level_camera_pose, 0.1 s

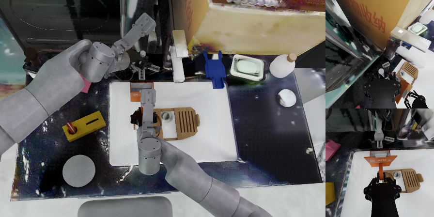R 41 876 315, -5 66 75, 100 -1 7, 14. L 29 767 467, 46 71 54, 76 1 -65, 17. Camera 1012, 12 93 35, 99 -13 0
R510719329495566575600499507014 L507692367546571554576501435017

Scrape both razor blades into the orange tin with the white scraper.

R510718329495565576600500507000 L507692363546571554576501435000
